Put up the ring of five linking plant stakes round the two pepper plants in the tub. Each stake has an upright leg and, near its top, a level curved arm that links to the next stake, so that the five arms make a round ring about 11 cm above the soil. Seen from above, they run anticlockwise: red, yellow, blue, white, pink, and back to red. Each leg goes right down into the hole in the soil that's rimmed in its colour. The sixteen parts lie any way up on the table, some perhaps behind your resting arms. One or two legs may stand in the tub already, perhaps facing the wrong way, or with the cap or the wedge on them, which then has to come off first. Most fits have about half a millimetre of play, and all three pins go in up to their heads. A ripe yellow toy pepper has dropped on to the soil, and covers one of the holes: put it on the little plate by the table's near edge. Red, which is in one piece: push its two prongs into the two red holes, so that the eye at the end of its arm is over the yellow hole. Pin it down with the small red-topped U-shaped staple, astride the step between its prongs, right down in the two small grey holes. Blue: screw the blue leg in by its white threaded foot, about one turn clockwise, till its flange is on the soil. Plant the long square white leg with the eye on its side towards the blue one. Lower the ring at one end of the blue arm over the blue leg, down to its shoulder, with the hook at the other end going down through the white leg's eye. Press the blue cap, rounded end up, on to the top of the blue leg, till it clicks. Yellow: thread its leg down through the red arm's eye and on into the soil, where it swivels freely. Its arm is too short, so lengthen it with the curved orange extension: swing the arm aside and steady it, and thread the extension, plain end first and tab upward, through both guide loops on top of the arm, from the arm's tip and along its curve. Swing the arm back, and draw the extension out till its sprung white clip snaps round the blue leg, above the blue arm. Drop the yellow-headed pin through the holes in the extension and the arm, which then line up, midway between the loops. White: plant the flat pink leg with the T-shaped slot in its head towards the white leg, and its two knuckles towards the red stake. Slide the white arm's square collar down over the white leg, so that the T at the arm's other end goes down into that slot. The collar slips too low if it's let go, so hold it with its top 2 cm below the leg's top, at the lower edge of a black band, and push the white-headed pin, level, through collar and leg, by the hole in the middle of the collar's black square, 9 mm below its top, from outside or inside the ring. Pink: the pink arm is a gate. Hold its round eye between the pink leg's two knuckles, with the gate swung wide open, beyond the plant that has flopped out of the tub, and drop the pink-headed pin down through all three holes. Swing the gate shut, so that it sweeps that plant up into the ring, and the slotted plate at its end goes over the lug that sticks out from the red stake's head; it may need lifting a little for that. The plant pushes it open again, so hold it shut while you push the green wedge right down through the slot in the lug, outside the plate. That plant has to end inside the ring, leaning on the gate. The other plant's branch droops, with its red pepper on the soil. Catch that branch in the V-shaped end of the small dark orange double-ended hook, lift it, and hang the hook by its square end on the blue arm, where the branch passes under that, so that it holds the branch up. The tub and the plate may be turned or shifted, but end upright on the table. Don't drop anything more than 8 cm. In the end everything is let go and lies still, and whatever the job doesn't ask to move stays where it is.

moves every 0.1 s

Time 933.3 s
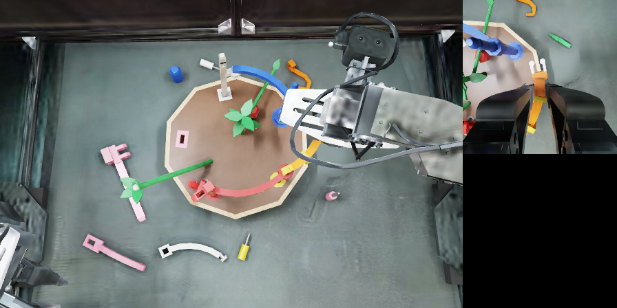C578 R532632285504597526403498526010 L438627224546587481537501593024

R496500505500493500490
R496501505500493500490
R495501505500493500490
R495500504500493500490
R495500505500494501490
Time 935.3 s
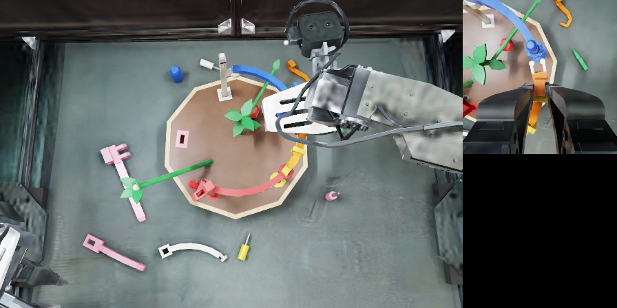C578 R524632289495596526401498486010 L438627224546587481537501593024

R499500502
hold
hold
hold
hold
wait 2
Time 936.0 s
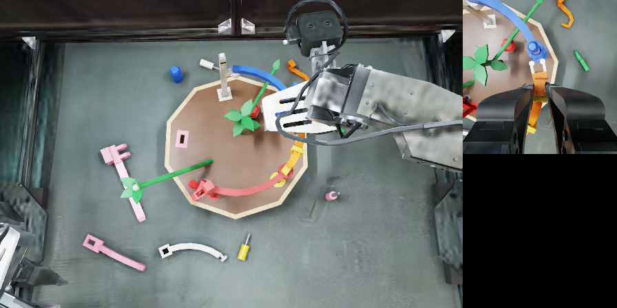C578 R523632289494596526401498486010 L438627224546587481537501593024

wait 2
R500500502500499500490
R500500503500497500490
R500500504500495500490
R500500506500495500490
R500500507500495500490
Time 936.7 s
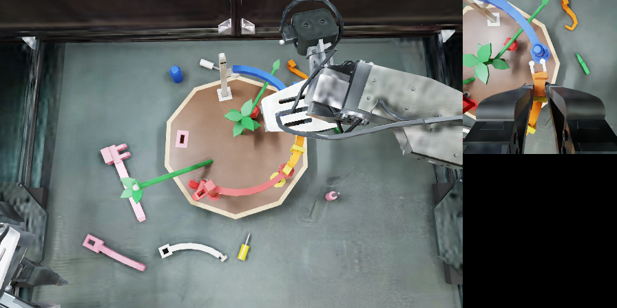C578 R523632290492596525402497479010 L438627224546587481537501593024

R501500508500496500490
R501499509501495499490
R501499510501495499490
R502499511501495499490
R502498513501495500490
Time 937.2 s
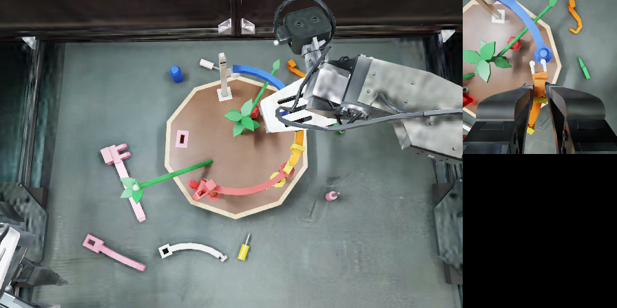C578 R522632290490597524404497471010 L438627224546587481537501593024

R501498514501495500490
R502499515501495500490
R502498516502496500490
R504498517502496499490
R504498517502497499490
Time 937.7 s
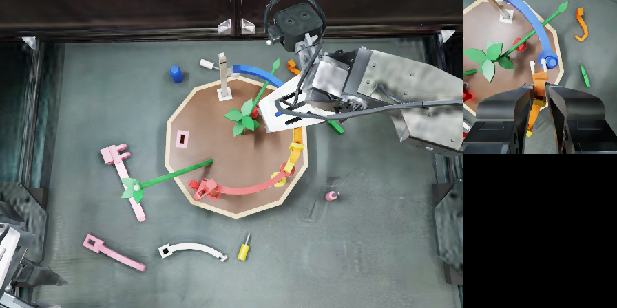C578 R521632292487596523408497461010 L438627224546587481537501593024

R504498516501497499490
R505498514
R505498513
R505498512
R506498512
